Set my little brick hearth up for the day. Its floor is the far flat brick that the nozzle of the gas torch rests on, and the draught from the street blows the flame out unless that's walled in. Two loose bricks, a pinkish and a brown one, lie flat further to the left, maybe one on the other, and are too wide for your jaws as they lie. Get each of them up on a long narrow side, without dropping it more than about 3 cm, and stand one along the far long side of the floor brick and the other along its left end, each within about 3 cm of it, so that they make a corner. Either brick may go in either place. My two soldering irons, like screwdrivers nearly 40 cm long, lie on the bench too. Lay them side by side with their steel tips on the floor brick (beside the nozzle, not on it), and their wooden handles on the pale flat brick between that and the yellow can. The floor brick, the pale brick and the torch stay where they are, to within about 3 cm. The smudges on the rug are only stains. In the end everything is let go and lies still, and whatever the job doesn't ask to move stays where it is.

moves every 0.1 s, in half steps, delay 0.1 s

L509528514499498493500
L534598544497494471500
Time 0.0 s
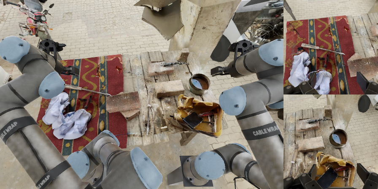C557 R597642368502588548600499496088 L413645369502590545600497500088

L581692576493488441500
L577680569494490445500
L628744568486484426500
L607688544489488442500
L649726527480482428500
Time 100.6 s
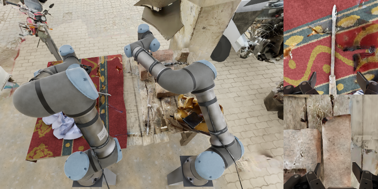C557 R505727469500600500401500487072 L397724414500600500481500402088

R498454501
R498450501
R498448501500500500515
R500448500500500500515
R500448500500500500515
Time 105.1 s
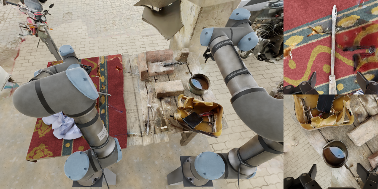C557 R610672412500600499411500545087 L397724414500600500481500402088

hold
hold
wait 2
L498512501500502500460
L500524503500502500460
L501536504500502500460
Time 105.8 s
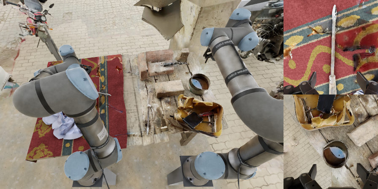C557 R610672411500600500410500545087 L397725414500600500480500402088

L501544504
L502548506500504500467
L502550506500504500483
L501542504500504500493
L503544503500504500493
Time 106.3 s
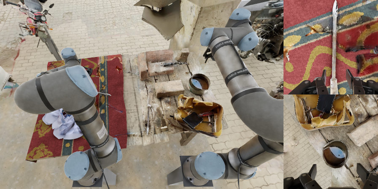C557 R610672412500600500410500544087 L397731415500600500479500402042

L501544502
L501546502
L502548499
L502550499
L502546499
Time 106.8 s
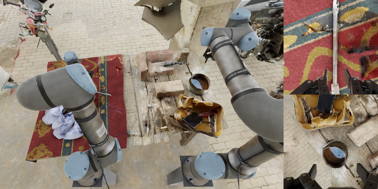C557 R610672412500600500410500544087 L397738415500600500478500402040

L502542499
L502540499
L502532499
L502526499
L500518500
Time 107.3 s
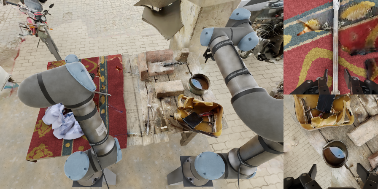C557 R610672412500600500410500545087 L397744415500600500478500402040

L500512500
L500508500500500500460
L502504499500500500460
L502502499500500500460
hold
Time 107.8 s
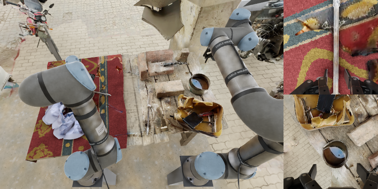C557 R610672412500600500410500545087 L397745415500600500478500402026

L500500500500500500474
L500500500500500500489
L500498500500500500489
L500496500500500500489
L500488500
L500480500
L500468500
L500458503
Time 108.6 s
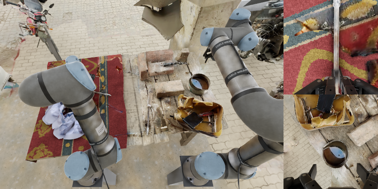C557 R610672412500600500410500545087 L397745415500600500478500402011

L500450503
L500446503
L500444503
L500444503
L498452504
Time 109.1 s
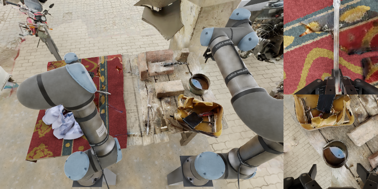C557 R610672412500600500410500545087 L397738415500600500478500403011

L498452504
L498452504
L500448503
L500446503
L500444503
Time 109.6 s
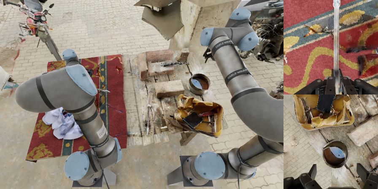C557 R610672412500600500410500545087 L397731415500600500478500403011

L498444501
L498452501
L498464501
L498476501
L497484503
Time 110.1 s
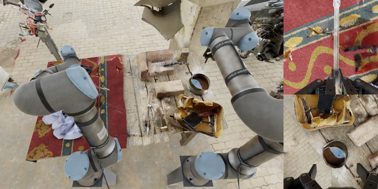C557 R610672412500600500410500545087 L397725415500600500478500403011

L498488504
L498492504
L498494501
hold
hold
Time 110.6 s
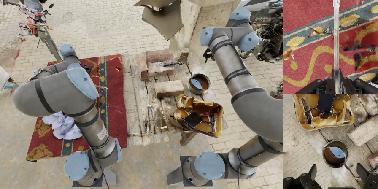C557 R610672412500600500410500545087 L397724415500600500478500403011

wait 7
L501502502
L507500505500496500490
L512500508500494500490
L520496515500488500490
L529494523500484500490
L539490528500480500490
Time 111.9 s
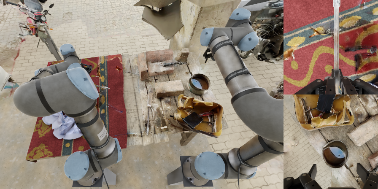C557 R610672412500600500410500545087 L399724416500600500481500402011

L548488533500474500490
L557486538500470500490
L566484542500466500490
L575482544500462500490
L583482548500458500490
